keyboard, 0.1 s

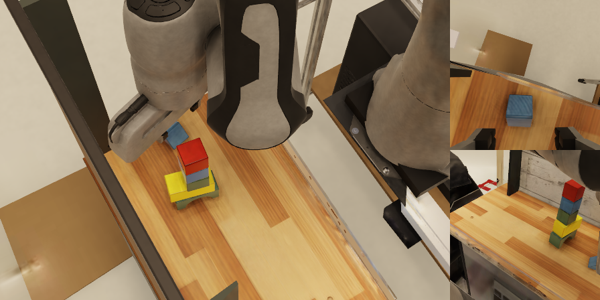R -66 798 401, -2 100 2, 67 0 74, 49. Camera 851, 0 91 41, 100 0 0

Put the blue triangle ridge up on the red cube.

> z7
